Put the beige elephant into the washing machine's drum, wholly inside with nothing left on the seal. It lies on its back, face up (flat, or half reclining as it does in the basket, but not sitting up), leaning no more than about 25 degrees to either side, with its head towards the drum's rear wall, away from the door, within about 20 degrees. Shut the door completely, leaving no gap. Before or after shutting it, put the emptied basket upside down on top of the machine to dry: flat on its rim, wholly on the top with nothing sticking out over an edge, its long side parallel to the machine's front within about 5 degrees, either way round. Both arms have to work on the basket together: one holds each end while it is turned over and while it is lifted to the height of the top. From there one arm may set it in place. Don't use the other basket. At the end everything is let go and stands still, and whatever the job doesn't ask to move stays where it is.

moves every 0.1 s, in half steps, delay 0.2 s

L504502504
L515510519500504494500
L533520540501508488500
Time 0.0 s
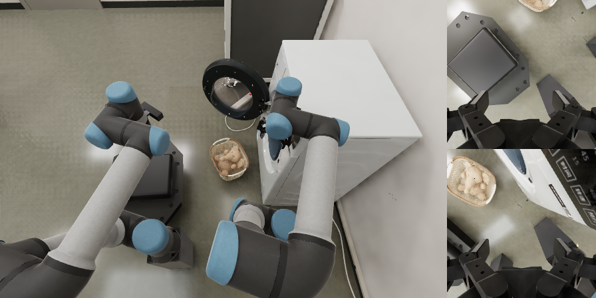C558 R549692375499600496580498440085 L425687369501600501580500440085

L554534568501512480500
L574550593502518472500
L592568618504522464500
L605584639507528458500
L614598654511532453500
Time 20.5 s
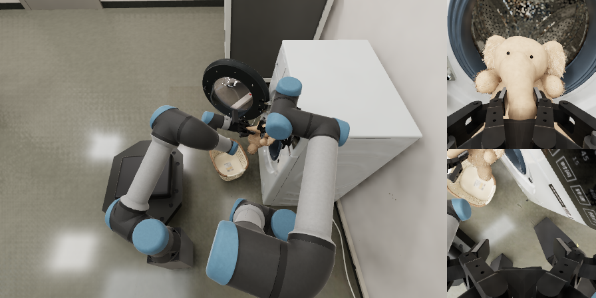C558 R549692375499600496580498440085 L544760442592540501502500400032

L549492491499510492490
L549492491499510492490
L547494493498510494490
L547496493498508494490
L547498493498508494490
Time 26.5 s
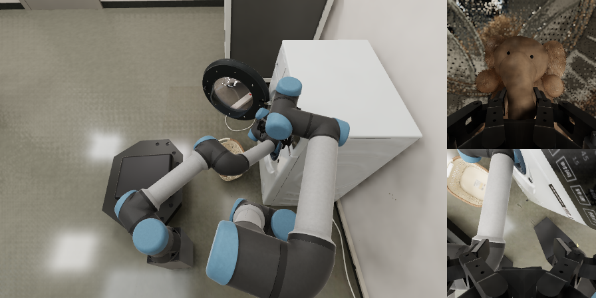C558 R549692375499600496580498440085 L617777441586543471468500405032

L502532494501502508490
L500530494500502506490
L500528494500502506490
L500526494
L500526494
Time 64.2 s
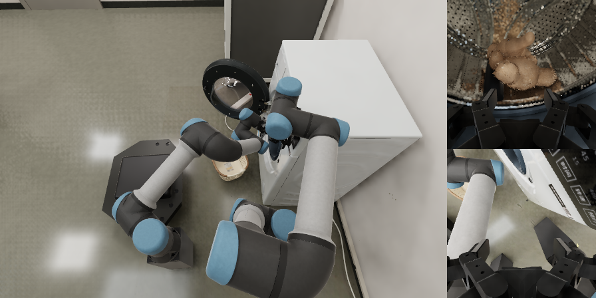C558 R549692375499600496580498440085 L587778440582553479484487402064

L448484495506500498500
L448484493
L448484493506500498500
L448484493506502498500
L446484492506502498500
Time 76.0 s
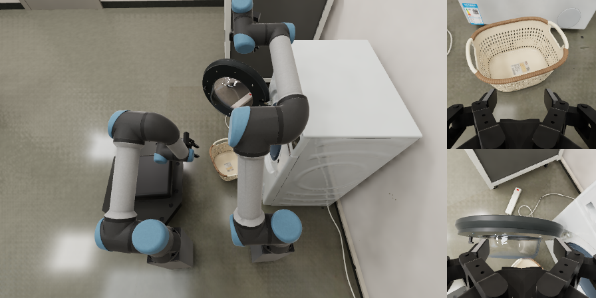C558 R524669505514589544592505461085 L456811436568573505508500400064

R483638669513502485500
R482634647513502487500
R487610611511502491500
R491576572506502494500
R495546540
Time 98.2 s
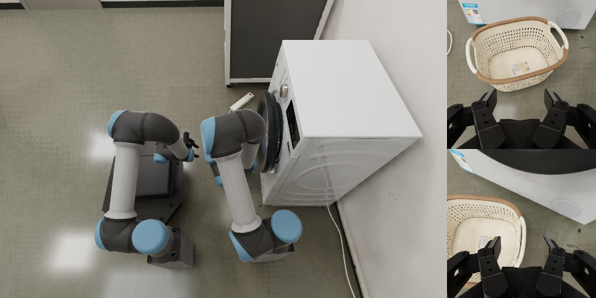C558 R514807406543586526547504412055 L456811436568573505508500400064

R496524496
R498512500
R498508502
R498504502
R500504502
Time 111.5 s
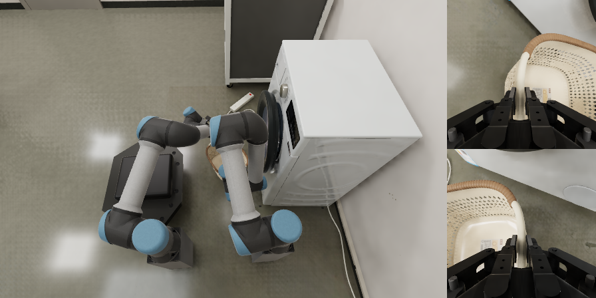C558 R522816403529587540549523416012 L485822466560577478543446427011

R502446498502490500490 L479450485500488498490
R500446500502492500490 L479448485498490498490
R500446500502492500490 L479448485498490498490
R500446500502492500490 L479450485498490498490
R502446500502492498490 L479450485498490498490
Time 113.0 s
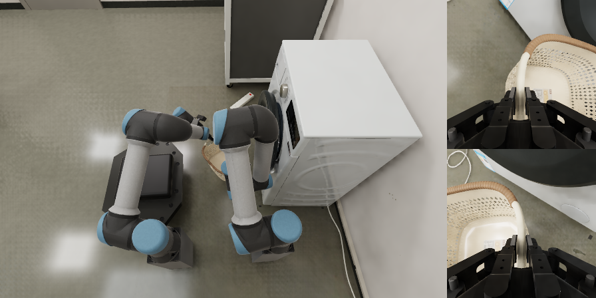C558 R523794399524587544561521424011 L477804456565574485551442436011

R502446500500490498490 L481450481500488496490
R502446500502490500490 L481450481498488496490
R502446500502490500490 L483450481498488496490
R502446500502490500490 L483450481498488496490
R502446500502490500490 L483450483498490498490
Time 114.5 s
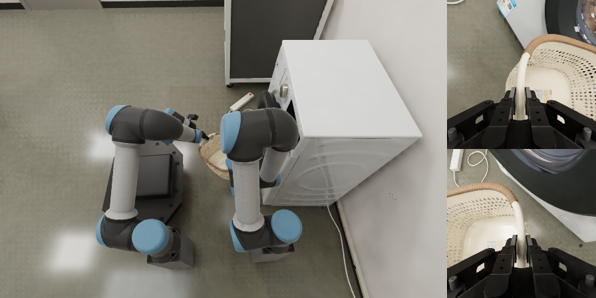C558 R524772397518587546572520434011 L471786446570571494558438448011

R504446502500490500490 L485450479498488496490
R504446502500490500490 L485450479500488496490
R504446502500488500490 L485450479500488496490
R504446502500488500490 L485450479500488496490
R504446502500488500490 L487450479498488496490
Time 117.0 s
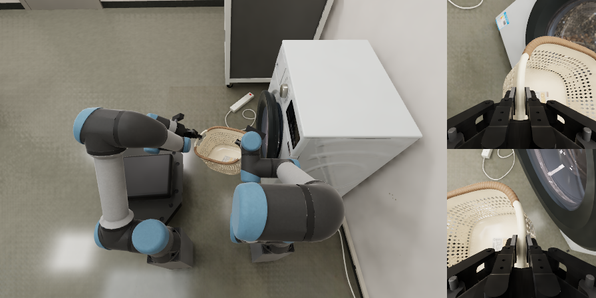C558 R527736397502590543589518457011 L464756427577563510563428471011

R503444508498486504490 L493450478498488494490
R503444508498486504490 L493450478499488492490
R504442506498486504490 L494450476499488492490
R504442506498486504490 L494450476499488492490
R504444506498486502490 L494452476499490492490
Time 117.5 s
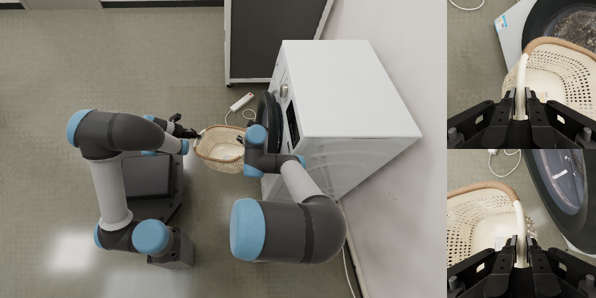C558 R528729397498591541591519463011 L463750424578561514562425476011

R504444506498486502490 L496452476499490492490
R504444506498486504490 L496452476499490492490
R504444506498486504490 L498450476499488492490
R504442506496486504490 L498450476499488492490
R504442506496486504490 L498450476499488492490
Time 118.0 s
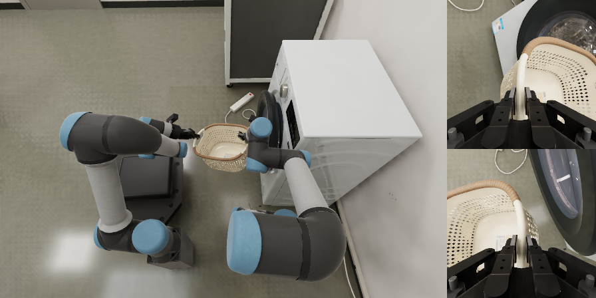C558 R528722397493592539593520469011 L463744420580558517560423481011

R504442506496486504490 L498450476499490492490
R504442506496486504490 L498450476499490490490
R504444506498486504490 L498452476499490490490
R504444506498486504490 L498450476499490490490
R504442506498486504490 L500450474499490490490
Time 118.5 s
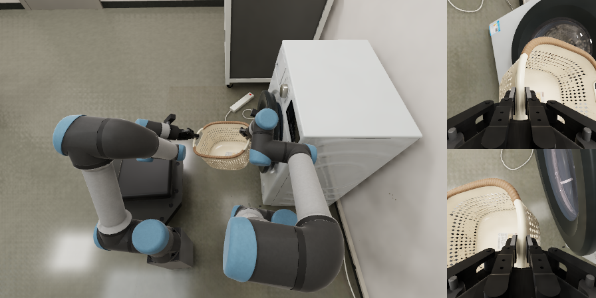C558 R529714398489593535595520475012 L463738416581555521558420485011

R504442506498486506490 L500450474499490490490
R504442506496486506490 L500450474499490490490
R504442504496486506490 L502450474499490490490
R504442504496486506490 L502450474499490490490
R504442504496486506490 L502450474499490490490
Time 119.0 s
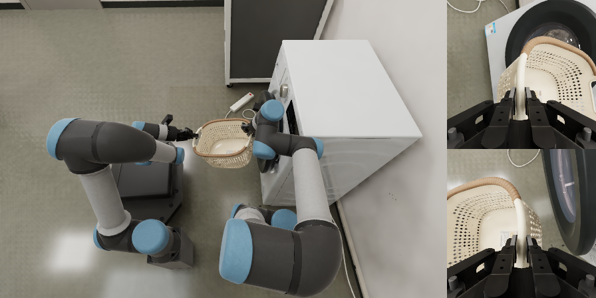C558 R530707398485594532596522481012 L463732412582551524555417490011

R506444504498486506490 L502452474499490490490
R506444504498486506490 L504452474499492490490
R506444504498486506490 L504452474499492488490
R508444505498486506490 L506452474499492488490
R508444505496488506490 L506450474499492488490
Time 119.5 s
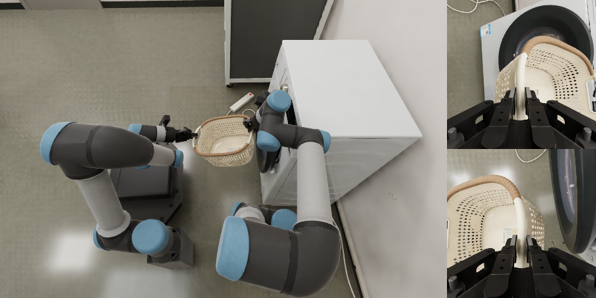C558 R530700398479594528596525487012 L463725408584548528551414494011

R508444503495488508490 L506450474499492488490
R508444503495488508490 L506450474499492488490
R508446503495486508490 L506452474499492488490
R508448505497486508490 L506454474499492488490
R508448503497486508490 L506454474499492488490
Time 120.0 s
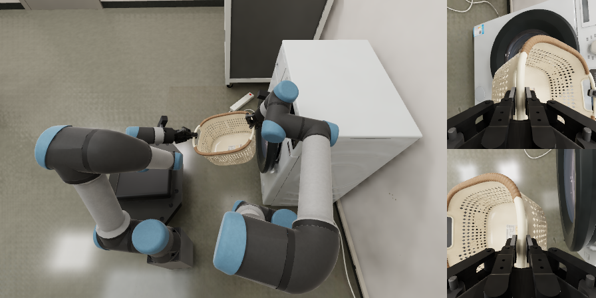C558 R531693398474594523596528493012 L464719404585543531546411497011

R510448503497488508490 L508454474499494488490
R510450503497488510490 L508452474499494488490
R510450503497488510490 L508452474499494488490
R510450503495488510490 L508452474499494488490
R510450501495488510490 L508452472499494488490
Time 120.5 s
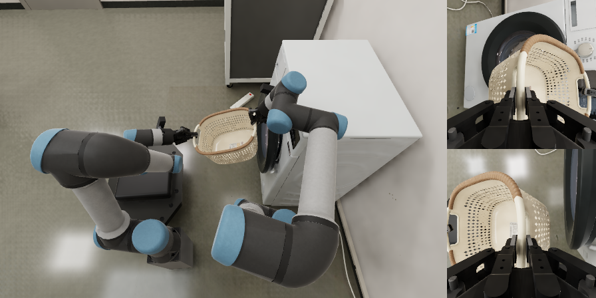C558 R532686398468593519595533498012 L465713401586538533540408500011

R510450501495488510490 L510452473499494488490
R510452501497488510490 L508456474501494488490
R510454501497488510490 L510456477501496488490
R510456501497488512490 L510456477501496488490
R512456501497488514490 L512454477501496488490
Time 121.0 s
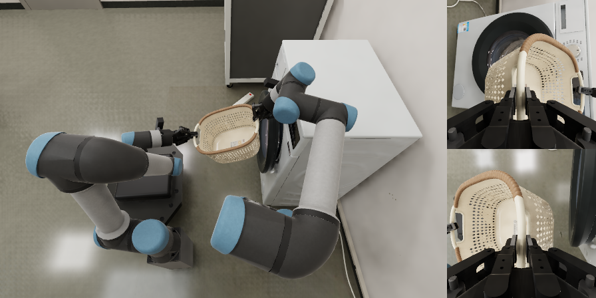C558 R533680398462592514593538503012 L466706397588533536534406502011

R512456499497488514490 L512454475501496488490
R512454499495488514490 L512454475501496488490
R512454499495490514490 L512454475501496488490
R512456499495490514490 L512456475501496488490
R512458499497490516490 L512456477501498488490
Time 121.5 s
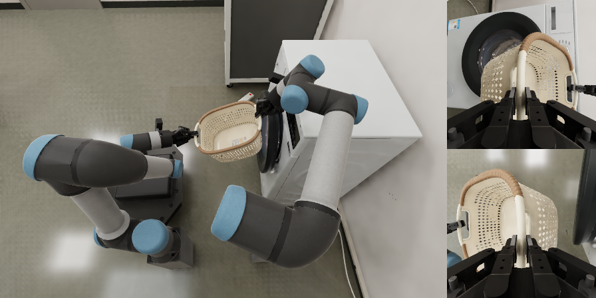C558 R535674398455589509589544507012 L468700393589527537528404503011

R514460499497490516490 L512454477501498488490
R514460499497490518490 L514454477501498488490
R516460497497490518490 L514454475501498488490
R516460497495490518490 L514454475501498488490
R516462497495490518490 L514454475503498488490
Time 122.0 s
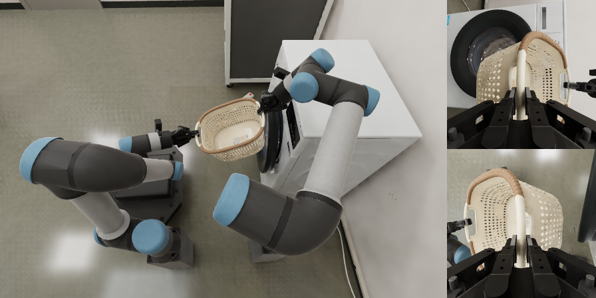C558 R537669397448585504585552510011 L470694390590522538522403504011

R516462497495490520490 L514454475503498488490
R516464497495490520490 L514454477503498488490
R516464497495490522490 L516454477503498488490
R516464497495490522490 L516454477503500488490
R516464497495490522490 L516454475503500488490
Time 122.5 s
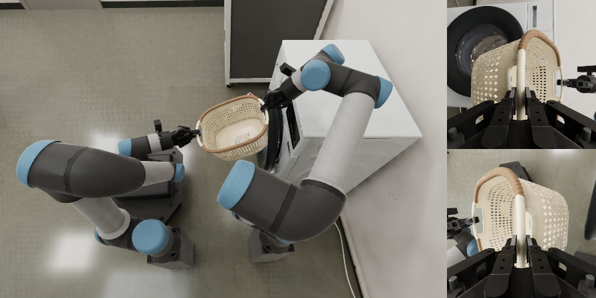C558 R539664397439579498579561513011 L472688386591516539516401503011

R514468497497492518490 L513460479503500490490
R514470497497492518490 L513458479503500490490
R516470497497492520490 L513458479503500490490
R516470497495492522490 L516456477503500490490
R518468497495492522490 L516456477503500490490
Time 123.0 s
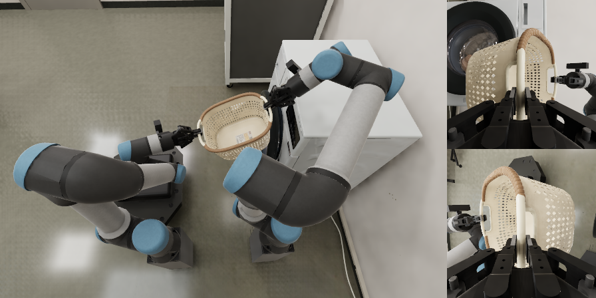C558 R541660396431572492571569514011 L475682383591511539511401503011

R518468497494492524490 L516454475503500490490
R518468495494492524490 L518454475503502490490
R518470495494492524490 L518454475503502490490
R520470495494492524490 L518454475503502490490
R520470495494490526490 L518454475505502488490
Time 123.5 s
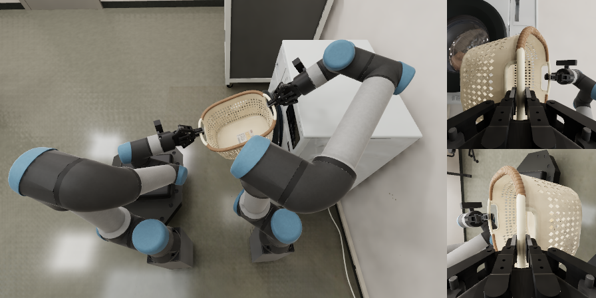C558 R543656395424563487562577514011 L477676380592506539506400502011

R518472495494492524490 L516456477505502490490
R518472495492492524490 L516456477505502490490
R518472495492492524490 L518456477505502490490
R520472495492492524490 L518454477505502490490
R520472495492492526490 L518454475505502488490
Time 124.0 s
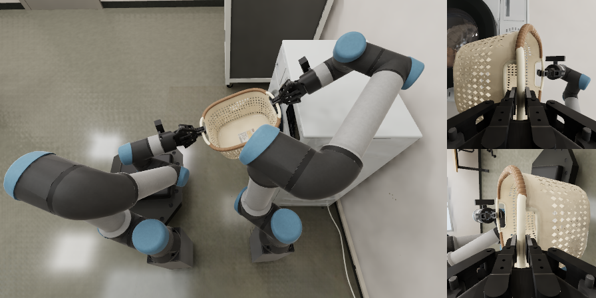C558 R546652394417552481550585514011 L480670376593501538501400501011

R520474495494492524490 L516458477505500490490
R518476495494492524490 L516458477505500490490
R518478495495494522490 L515460479505502490490
R518478495495494522490 L515460479503502490490
R516480495493494520490 L513462481503502492490
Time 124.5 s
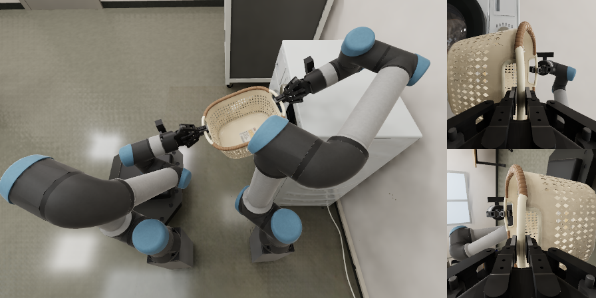C558 R548648393412540475539592512011 L483664373593496537496400499011

R516480495495494518490 L513464483503502492490
R514482497495494516490 L511468485505500492490
R514484497495496514490 L509472487504500494490
R512486497497496512490 L509474489504500494490
R512488497497496512490 L507476488
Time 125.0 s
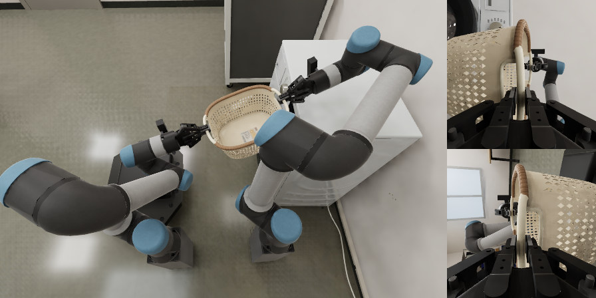C558 R550646393409530471529595509011 L485660371593492536492400498011

R510488497497496510490 L507478488
R510488499497498510490 L507480488502500496490
R510490499497498510490 L507480490
R508490499497498508490 L505482490502502496490
R508492499497498508490 L505484492
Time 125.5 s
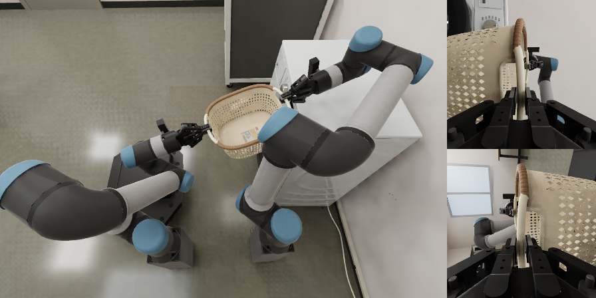C558 R552644392408524469523597508012 L486657369593490536490401497011

R508492499500498506490 L505484492
R508492499500498506490 L502484494502500496490
R508492499 L502484494
R506494500500498504490 L502486494
R506494500500498504490 L502486494
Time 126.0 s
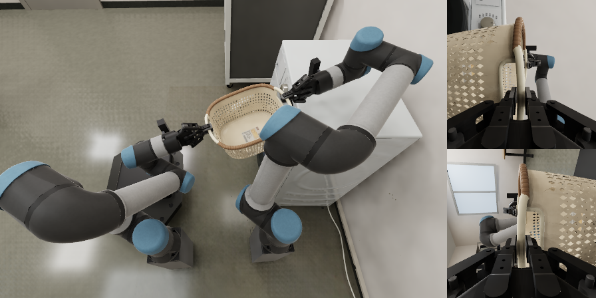C558 R552643392408520467519598506012 L487656368593488535489401497011

R506494500 L502486494502500496490
R506494498500500504490 L502488494
R506494498500500504490 L502488494
R506494498500500504490 L500488494
R506494498500498504490 L500488494
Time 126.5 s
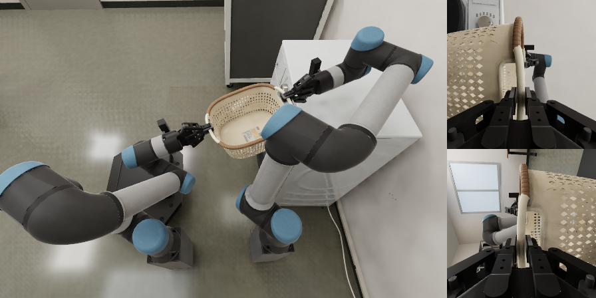C558 R553643392408518466517598506012 L488655368593487535488401496011

R504496500500498504490 L500488496
R506496500500498504490 L500488496502500498490
R504496500 L500488496
R504498500 L500490496
L498490498
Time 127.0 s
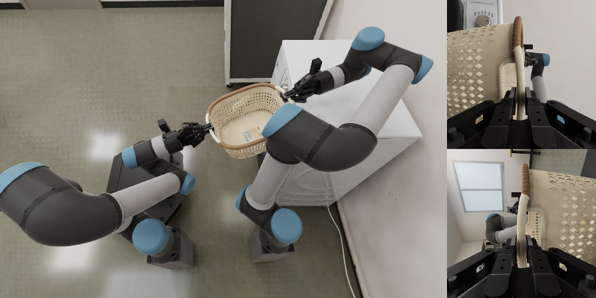C558 R554642391407515465515599505012 L488654367593487535487401496011

L498492498
L498492498
L498494498
L498494498
L498494498
L498494498
L498494500
L498494500
L498494500
L498496500
L498496500
R502500500541494517490 L498496500543494515490
R502500500582488532490 L498496500586486530490
R502500500621482546490 L498496500625480544490
R502500500647478556490 L498496500651476554490
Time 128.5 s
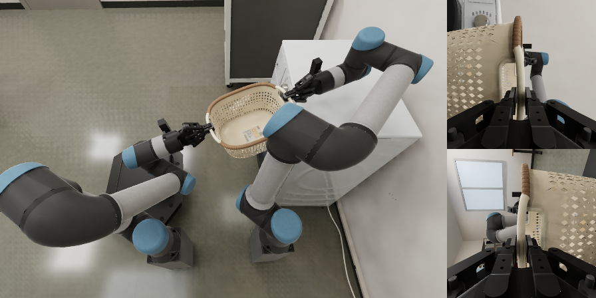C558 R554642391407515465511599514012 L488653367593486535490401487011

R502502502662476561490 L498496500662474559490
R502502502668474563490 L498496500668474561490
R502502502672474564490 L498496500672474564490
R502502502676472566490 L498498500676472566490
R502502502680472566490 L498498500680472566490
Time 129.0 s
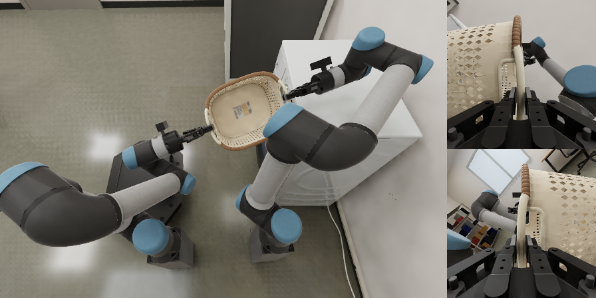C558 R554642391407514465480560577012 L488653367593486535520440422011

R502502502684472568490 L498498500684470568490
R502502502688472569490 L498498500688470569490
R502502502692470571490 L498498500692470571490
R502502502696470573490 L498498500696468571490
R502502502698470573490 L498498500700468573490
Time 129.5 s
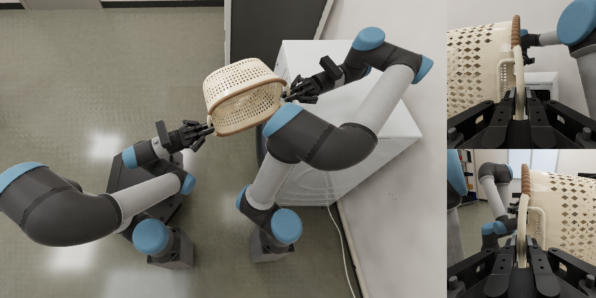C558 R554642391407514465462476590012 L488653367593486534537524410011

R502500500701468576490 L498498500703468576490
R502500500705468576490 L498498500707468576490
R514502501668478559490 L506496506668474565490
R526502502631490543490 L515496515629482555490
R536504500594500526490 L525496522589488542490
